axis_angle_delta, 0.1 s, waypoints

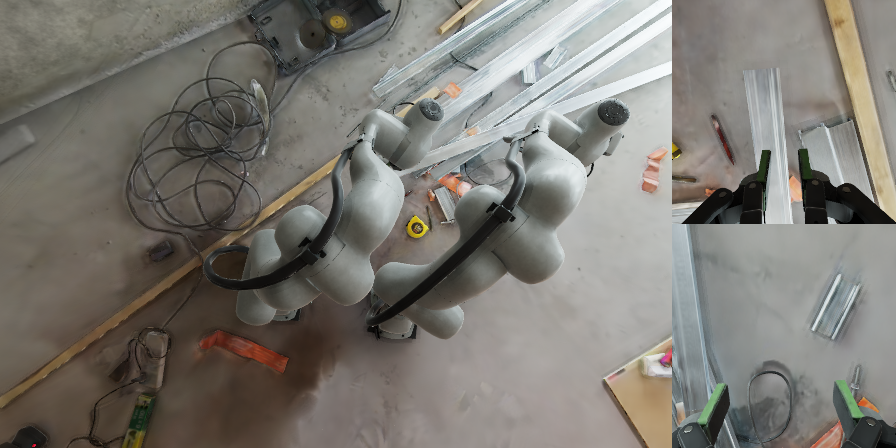R 542 -647 218, 13 -23 -96, -89 -45 -1, 91. L 445 -101 173, -6 16 -99, 88 48 3, 29. Camera 21 14 1303, 16 2 -99, 15 -99 0

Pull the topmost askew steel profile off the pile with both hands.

right position: -0.1 0.1 0.1; rotation: 0.13 0.46 -0.88 0.5
left position: -0.5 0.3 -0.3; rotation: -0.17 0.53 0.83 1.7; gripper: 3.0
